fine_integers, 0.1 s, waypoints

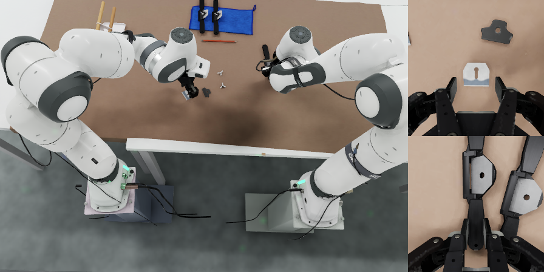R 441 -229 17, 19 4 -98, 18 -98 0, 24. L 335 127 34, 2 -1 -100, -81 -58 -1, 60. Camera -299 25 1114, 37 2 -93, 7 -100 1
44105,-22885,1726,-30913,-2847,-3018,2366,33476,12705,3354,-27904,14353,-369,5995

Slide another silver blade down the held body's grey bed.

44155,-22916,1751,-30935,-3071,-3059,0,34006,12015,981,-27850,14467,-68,5997
